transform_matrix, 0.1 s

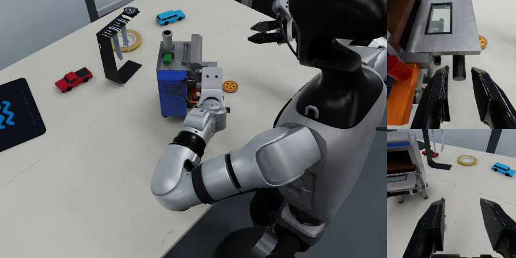R 296 -239 166, 85 42 -31, 44 -90 0, 41. L 275 -35 95, 53 -68 -51, -78 -62 1, 24. Camera -78 437 711, 40 -46 -79, -75 -66 0
right matrix: 0.276 0.439 0.855 0.296 0.137 -0.898 0.417 -0.239 0.951 0.002 -0.308 0.166; gripper: 0.041
left matrix: 0.329 -0.782 0.530 0.275 -0.394 -0.623 -0.675 -0.035 0.858 0.013 -0.513 0.095; gripper: 0.024

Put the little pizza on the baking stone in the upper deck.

right matrix: 0.276 0.440 0.854 0.296 0.137 -0.898 0.419 -0.239 0.951 0.001 -0.308 0.166; gripper: 0.042
left matrix: 0.323 -0.783 0.532 0.270 -0.393 -0.622 -0.677 -0.029 0.861 0.010 -0.508 0.101; gripper: 0.025
